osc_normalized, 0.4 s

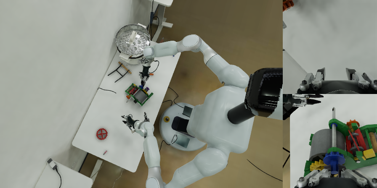R 519 -130 87, -12 79 -60, 78 -30 -55, 16. L 570 196 90, 72 -1 -69, -49 69 -53, 44. Camera 390 213 1336, 9 -21 -97, -93 -37 0

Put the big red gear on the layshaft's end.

[0.000, 0.000, 0.000, 0.000, 0.000, 0.000, 1.00, 0.106, 0.262, -0.008, 0.295, -0.054, 0.003, 0.03]
